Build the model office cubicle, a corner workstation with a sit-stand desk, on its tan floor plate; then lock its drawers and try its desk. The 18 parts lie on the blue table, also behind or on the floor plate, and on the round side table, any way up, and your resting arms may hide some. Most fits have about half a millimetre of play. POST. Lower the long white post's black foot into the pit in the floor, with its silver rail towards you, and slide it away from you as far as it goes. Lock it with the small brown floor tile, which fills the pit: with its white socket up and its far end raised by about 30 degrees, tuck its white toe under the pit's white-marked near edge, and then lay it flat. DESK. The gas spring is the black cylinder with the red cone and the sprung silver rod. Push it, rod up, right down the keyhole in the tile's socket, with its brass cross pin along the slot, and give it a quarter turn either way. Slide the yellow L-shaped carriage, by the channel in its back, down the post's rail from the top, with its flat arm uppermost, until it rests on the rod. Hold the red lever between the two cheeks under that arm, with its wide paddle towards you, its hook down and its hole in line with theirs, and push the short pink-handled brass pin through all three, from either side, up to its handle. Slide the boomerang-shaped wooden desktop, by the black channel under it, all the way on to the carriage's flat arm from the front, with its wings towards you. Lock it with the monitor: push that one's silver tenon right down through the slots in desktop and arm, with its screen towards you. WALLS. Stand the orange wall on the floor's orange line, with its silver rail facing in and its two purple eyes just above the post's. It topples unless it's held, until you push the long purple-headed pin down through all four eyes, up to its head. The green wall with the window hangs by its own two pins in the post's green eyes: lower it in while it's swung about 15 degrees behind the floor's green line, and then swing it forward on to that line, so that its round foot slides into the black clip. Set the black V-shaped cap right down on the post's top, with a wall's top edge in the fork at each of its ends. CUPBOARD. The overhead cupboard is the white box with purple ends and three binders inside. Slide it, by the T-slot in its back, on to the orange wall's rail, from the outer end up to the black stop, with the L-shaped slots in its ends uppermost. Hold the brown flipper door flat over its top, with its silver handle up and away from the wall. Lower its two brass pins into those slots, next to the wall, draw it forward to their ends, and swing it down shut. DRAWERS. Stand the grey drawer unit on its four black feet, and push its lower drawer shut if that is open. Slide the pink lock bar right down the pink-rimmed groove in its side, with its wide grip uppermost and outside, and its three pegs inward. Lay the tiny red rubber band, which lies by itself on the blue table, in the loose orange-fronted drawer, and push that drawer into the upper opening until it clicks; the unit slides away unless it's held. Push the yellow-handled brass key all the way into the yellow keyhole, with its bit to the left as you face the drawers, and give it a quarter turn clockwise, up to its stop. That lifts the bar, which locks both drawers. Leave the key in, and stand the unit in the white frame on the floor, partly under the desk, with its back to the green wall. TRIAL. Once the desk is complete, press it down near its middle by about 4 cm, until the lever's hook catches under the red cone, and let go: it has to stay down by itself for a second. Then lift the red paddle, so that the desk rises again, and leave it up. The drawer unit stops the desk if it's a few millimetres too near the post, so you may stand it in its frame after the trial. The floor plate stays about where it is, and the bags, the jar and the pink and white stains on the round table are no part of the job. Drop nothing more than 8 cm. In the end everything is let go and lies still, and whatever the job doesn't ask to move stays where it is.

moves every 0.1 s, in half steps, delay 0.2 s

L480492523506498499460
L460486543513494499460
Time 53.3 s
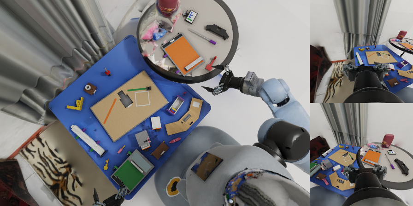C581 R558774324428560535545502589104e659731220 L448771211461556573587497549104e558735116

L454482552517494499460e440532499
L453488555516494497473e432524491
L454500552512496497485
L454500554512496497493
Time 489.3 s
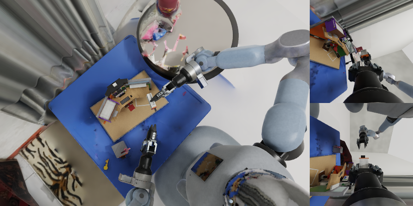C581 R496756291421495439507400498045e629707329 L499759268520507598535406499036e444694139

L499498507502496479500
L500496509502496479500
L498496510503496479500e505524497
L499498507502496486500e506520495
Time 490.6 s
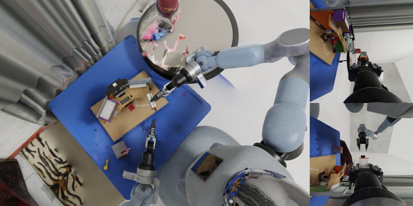C581 R496756291421495439507400498045e628705330 L500757274515499599507400498036e444702143

L503502516
L499504518
L502502519e502514504
L500502515e504512498
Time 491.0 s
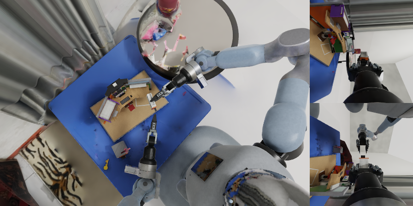C581 R496756291421495439507400498045e628705330 L501757278514499599507400498036e443705148

L500502513
L500502509
L502502508
L501502511
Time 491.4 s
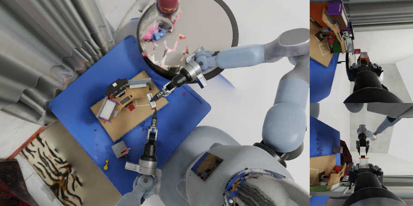C581 R496756291421495439507400498045e628705330 L501757281514499599507400498036e443707149

L501502511
L499502507498500501464
L497502503498500501464
L498498501500500500475e503504492
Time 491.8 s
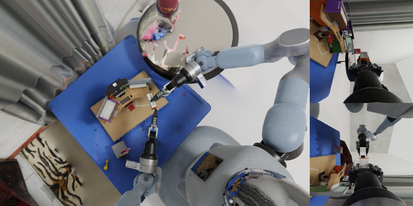C581 R496756291421495439507400498045e628705330 L501758283514499599507400498031e443708150

L498500501500500500480e503504492
L498500501500500500480
L500500500500500500480
hold
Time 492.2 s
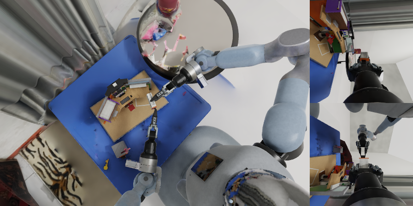C581 R496756291421495439507400498045e628705330 L501758284514500599507400499021e443709150

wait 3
R499500498500500500514
R499500498500500500509
R499498498500500500507
hold
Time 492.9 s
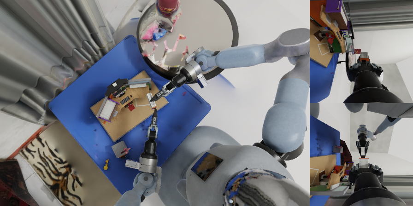C581 R496756291421495439507400498049e628705330 L501758284514500599507400499021e443709150

hold
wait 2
R515502513
R526502523
R529508524
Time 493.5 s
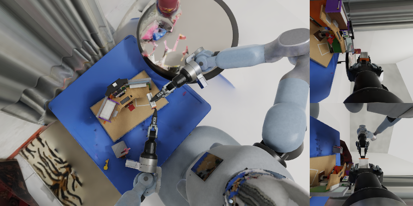C581 R496755291421495439508400499053e628705329 L501758284514500599507400499021e443709150

R524508518
R521506512
R518506511
R515508509
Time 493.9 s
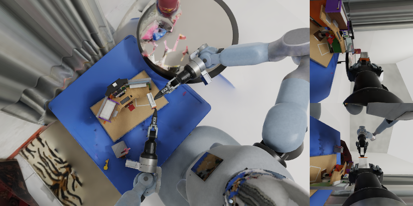C581 R501755295421495439508400498053e630703329 L501757284514499599507400499021e443709150

R512508508
R512506508
R514506507
R514506507e497488503
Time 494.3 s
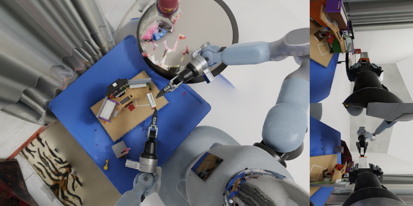C581 R503755297421495439508400498053e632702329 L501757284514500599507400499021e443709150

R508506503e495490504
R502504504
hold
hold
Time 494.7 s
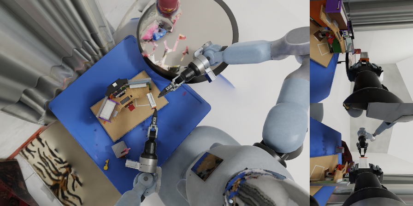C581 R505756297421495439508400498053e632701329 L501757284514500599507400499021e443709150

hold
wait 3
R518526505504498500468 L497510495503506512490
R533550509506494499468 L498518490506512522490
R533556514505494497477 L490522492503512521490
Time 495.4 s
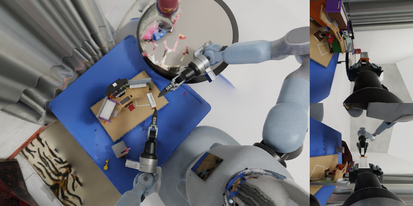C581 R506757298421495439508400498049e631701329 L502758283515499599508400498021e443708150

R525544511515488495493 L491524491505514524490
R521536508525480493500 L491526489505516531490
R516526510531478495500 L490534487504518533490
R514524511531478495500 L488532488507518534490e498494496
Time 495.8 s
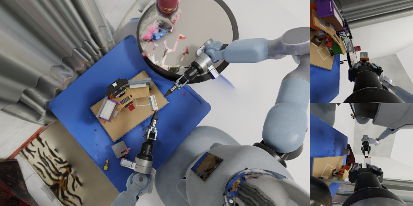C581 R512766299425501434507401492022e630703329 L502761281524499597522403493021e442706150

R515522509529478496500 L488534488507518534490e501496497
R512520508529478496500 L487534486506516532490
R514520507528476494500e476474515 L489532485506518532490
R512518508529476496500e474470516 L490534487506518532490
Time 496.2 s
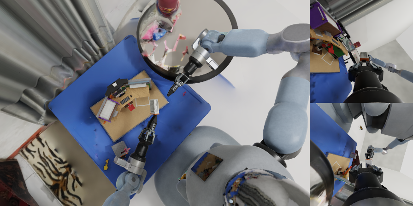C581 R515771300437519425506404471022e628700331 L501768278537502593543411485021e442705150

R512518508531476495500 L488534488506518532490
R513518505531478495500 L492532488508518532490
R512516501529476496500 L491532489509518533490
R513516500528476494500 L492532488507520534490
